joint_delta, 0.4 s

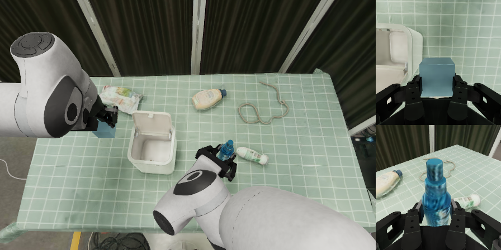R joints 3 6 31 -153 -95 123 106, 434 -141 135, 67 -52 -52, -59 -80 4, 38. L joints -1 -8 -1 -137 -1 128 132, 477 231 249, 0 -2 -100, -2 100 -2, 42. Camera 206 -28 884, 40 2 -92, 3 -100 0

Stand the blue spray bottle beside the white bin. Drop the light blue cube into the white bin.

R554658498577444351593462 L465464457475500490433460
